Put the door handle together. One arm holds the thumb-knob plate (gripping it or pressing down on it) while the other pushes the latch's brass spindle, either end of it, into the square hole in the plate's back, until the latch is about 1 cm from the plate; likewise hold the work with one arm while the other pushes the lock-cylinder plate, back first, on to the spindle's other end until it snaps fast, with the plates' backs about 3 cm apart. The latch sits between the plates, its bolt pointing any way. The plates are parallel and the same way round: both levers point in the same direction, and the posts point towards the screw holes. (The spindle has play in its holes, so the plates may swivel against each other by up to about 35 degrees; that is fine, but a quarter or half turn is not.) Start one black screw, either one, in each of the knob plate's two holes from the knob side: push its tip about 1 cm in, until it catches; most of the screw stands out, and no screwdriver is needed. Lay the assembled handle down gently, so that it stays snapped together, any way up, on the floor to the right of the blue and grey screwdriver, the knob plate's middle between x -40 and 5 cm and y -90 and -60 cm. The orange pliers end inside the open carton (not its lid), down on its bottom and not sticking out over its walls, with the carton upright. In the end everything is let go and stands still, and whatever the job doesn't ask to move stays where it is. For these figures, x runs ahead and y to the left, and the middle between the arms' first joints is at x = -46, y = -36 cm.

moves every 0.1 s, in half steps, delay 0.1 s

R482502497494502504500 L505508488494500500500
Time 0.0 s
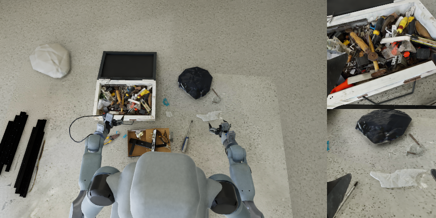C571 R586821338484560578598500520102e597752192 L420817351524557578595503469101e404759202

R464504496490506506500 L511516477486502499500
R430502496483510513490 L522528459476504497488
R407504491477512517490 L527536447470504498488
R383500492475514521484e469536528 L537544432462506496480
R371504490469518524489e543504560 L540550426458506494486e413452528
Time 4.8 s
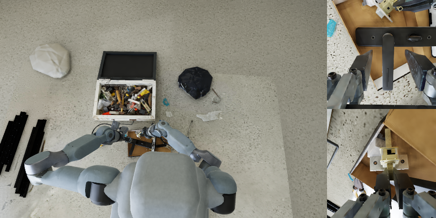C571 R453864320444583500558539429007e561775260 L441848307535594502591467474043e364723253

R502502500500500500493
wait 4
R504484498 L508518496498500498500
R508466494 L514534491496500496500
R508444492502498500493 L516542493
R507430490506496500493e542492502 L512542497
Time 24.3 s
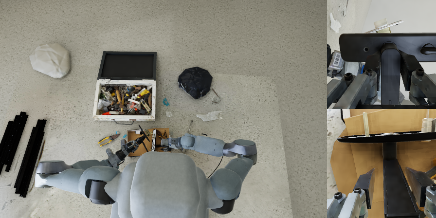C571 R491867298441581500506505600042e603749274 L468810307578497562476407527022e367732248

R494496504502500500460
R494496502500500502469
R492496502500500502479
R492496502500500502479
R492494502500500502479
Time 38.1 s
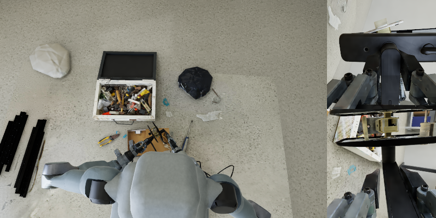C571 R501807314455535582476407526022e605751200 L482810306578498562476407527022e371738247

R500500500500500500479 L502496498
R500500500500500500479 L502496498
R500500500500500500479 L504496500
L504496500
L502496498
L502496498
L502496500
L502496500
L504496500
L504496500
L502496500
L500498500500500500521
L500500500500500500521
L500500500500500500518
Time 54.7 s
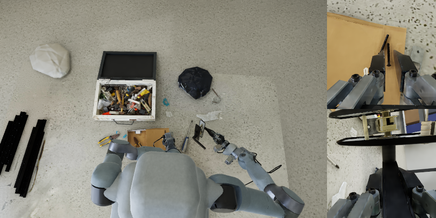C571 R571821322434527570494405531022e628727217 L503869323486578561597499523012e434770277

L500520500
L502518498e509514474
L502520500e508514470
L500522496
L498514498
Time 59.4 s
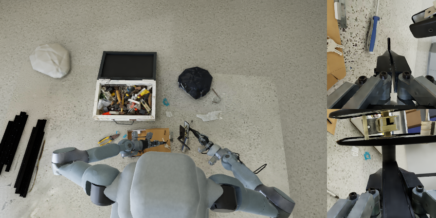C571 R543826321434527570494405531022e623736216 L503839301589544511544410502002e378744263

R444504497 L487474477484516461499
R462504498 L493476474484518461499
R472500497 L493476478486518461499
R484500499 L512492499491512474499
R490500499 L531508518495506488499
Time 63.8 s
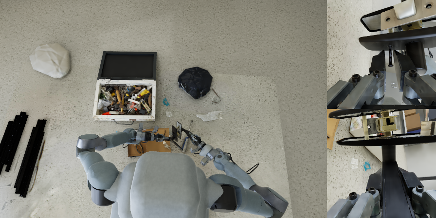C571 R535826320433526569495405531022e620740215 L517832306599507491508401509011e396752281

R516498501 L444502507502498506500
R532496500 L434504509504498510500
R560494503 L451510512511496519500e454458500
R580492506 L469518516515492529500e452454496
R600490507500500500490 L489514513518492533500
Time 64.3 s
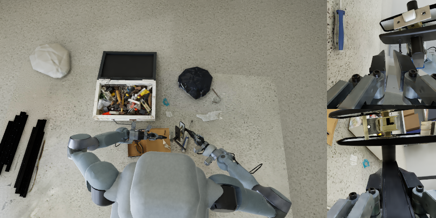C571 R544824320433526569495405531022e623736216 L503836310597522497522403502011e388746280

R608490507 L501516510520490535500
R604494507 L509512516522490535500
R590494507 L509512514520490535500
R570494506 L507512514522490537500
R558496505 L507514512522492537500
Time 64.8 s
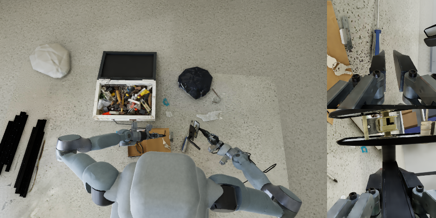C571 R564821321432525569496405531022e628729218 L502843316582555514557418489011e381739277

R542496506 L507514512520492535500e502508492
R530496506 L505518512520490537500e510520494
R518498507 L511516511520488535500
R514498507 L512516509520490535500
R510498507 L508520508520492537500
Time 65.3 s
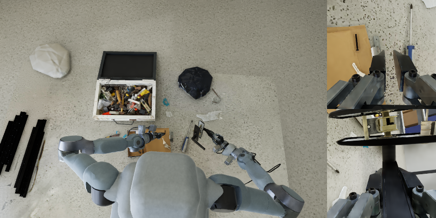C571 R569821321432525569496405531022e629727218 L501849322555576535583447482011e385743278

R510496505 L506524508520492537500
R508496506 L506524510520490537500
R508498506 L504526510520490539500e572558506
R508498506 L502528508520490539500e580560500
R508498506e507492512 L499532510520488539500
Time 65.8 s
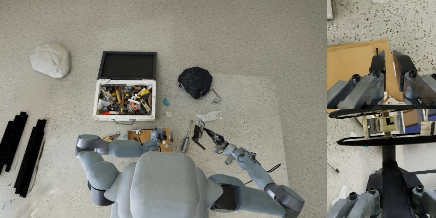C571 R570821321432525569496405531022e629726219 L501855326522581555597484484011e401755282

R508498506e507490512 L498542506513492527500
R508500506 L498554500507496518500
R508500504 L486558501505496512500
R508500504 L494554496
R508500504 L492542494
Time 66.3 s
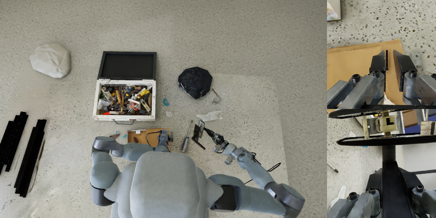C571 R569821321432525569496405531022e629726220 L501866327508578562599499488011e415764281

R508500504 L494528496e505512482
R508500504 L498514498e499508486
R506500502 L498506496
R506500502
hold
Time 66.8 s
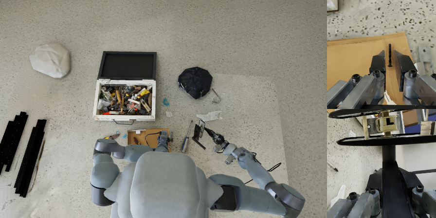C571 R570821321432525569496405531022e629726220 L500869327507578562599500488011e417765278

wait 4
L502506500
L502516500
L502518500500502500500
L500518500
L500520500
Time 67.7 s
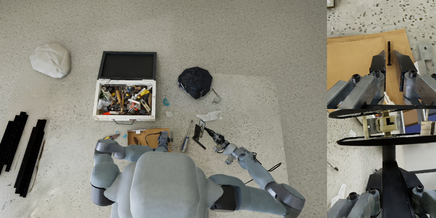C571 R571821321433526569496405531022e629725220 L501872327508578562599500487011e418766278

L502520496
L500516498
L500510498
L500508498
L500508498
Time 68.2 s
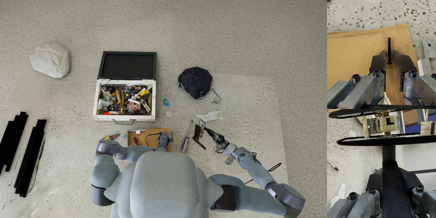C571 R571821321433526569496405531022e629725220 L501875327508578562599500488011e419767277

L500506498
L500502498
L500498498500502500489
L500496498500502500489
hold
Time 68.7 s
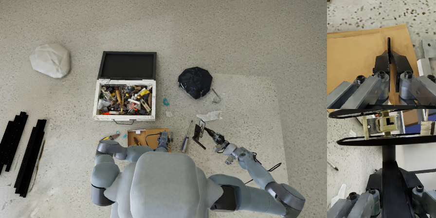C571 R571821321433526569496405531022e629725220 L501875326508578562599500487002e419767277

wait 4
L500502500
L500506500
L500508500
L500500500
L500500500
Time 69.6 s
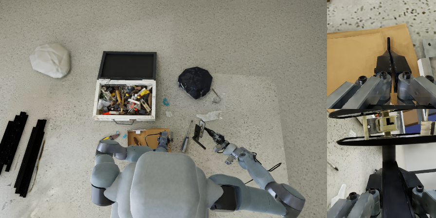C571 R571821321433526569496405531022e629725220 L501875327508578562599500487002e418767277

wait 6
L500488500
L500476500
L502456498498502496499
L502440494496504492499
R484506499 L501422486489510481499
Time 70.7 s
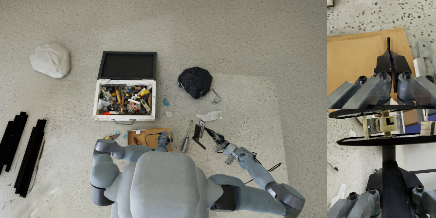C571 R571821321433526569496405531022e629726220 L500868326511579560599498485002e411762278

R468512500 L503410476484516469499
R438520495 L499402474482520463499e379432480
R418524492 L502402468478522461499e384426472
R397530489 L498402468478520461499
R387534492 L498402470480520461499
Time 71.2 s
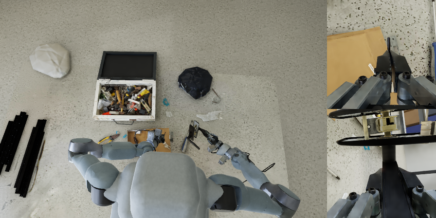C571 R557826322433526570495405531022e626733219 L500847317546580539589463472002e387746275

R395530491 L497402472478520461499
R409524491 L495404472478520463499
R432518493 L493406476480520463499
R442514493 L493408474480520463499e460448468
R460510494 L491414476480518465499e471462471
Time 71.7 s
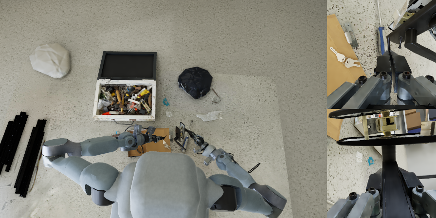C571 R538832321433526570495405531022e619742218 L500822307577562510562428469002e371729271

R470506496 L491418478480518465499
R482504497 L510448499487512477499
R486502495 L529476525493506488499
R490502495 L545490528498504492499
R490502495 L544502532
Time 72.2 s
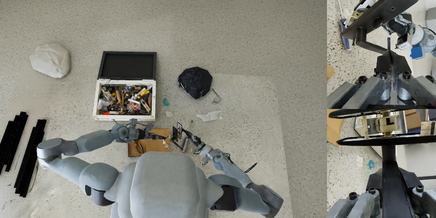C571 R536833321433525570496405530022e618745218 L505810306589546496543414472002e370727270

R490502495 L531506522
R490502495 L521502515
R490502495 L508500510
R492500496 L504500506
R496500498
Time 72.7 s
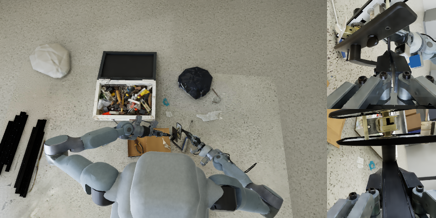C571 R535833320433526569495405531022e617745218 L510811310589546496543414472002e374731274

R496498498
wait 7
L502500506
L503500512
L503500512
L502502508
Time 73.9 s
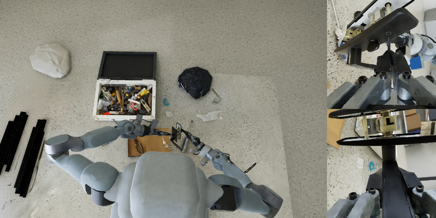C571 R534833320433525569495405531022e617745217 L511811311588546496544414472002e375731275

L504502506
L506500506
L506500506
L504500506e503492514
L504502506e503492516
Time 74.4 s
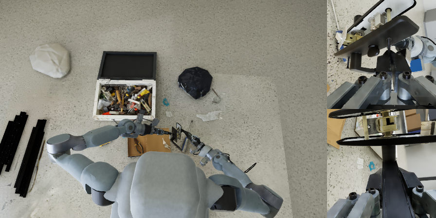C571 R534833320433526569495405531022e617745217 L512811313589546496544414472002e376732276

L504502504
L506502504
L506500506
L504502506
L504502506
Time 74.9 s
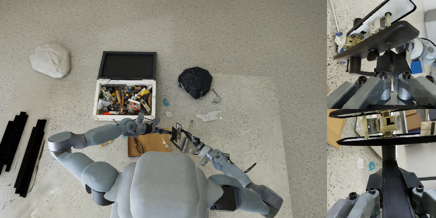C571 R534833320433526569495405531022e617745217 L513811314589546496544414472002e377732278

L504502506
L500500500
L500500500
hold
hold
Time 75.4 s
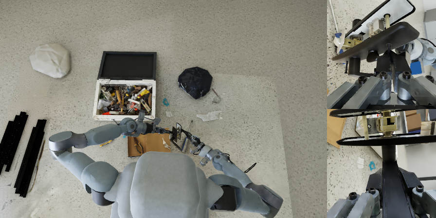C571 R535833320433526569495405531022e617745217 L514811314589546496543414472002e377732279

hold
L498500500500500500514
L498500500500500500511
L500500500500500500507
hold
L486494501
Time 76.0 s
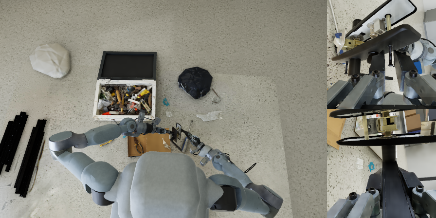C571 R534833320432525569496405531022e617745217 L514811314589546496543414472012e376731278

L474488501
L456476502
L446468501
R512504495492504500490 L440466503
R524508491486506503490 L442468503
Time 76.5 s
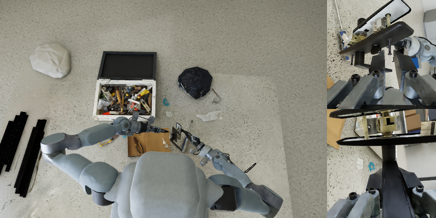C571 R535834319433527569497406533022e618743217 L503806315588546496544414472012e371725275

R541508482476512503490 L454472502
R555508479470516504490 L464478502
R563508471464518504490 L476484497e490472497
R568510467458520504490 L484490499e492476502
R572508464456520504490 L494496496
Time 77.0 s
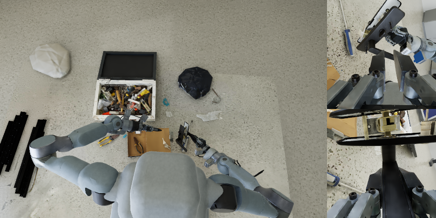C571 R549838313443546568508420560022e625732215 L494801316588547496544415472012e367718271

R570508466458520506490
R570510466458520506490
R572512464456520504490
R572510466458518504490
R571510468458518504490
